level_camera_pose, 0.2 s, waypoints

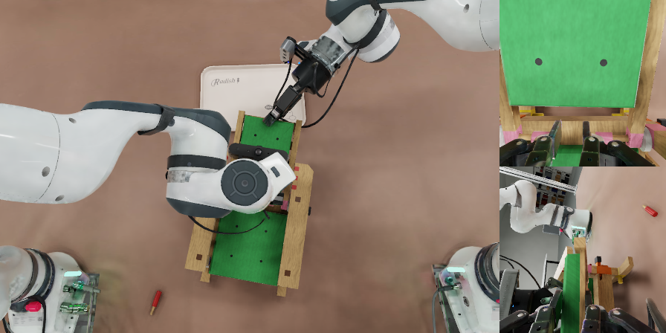R 28 829 420, -67 29 -68, 5 93 35, 26. L -6 899 257, 5 98 22, 98 -1 -18, 24. Camera 1034, -2 94 35, 100 2 0
R507707355433529432505593535026 L499725314505598522598499482024

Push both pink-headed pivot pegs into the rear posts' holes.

R507706356433529432504593536000 L498725314505598522598499482024
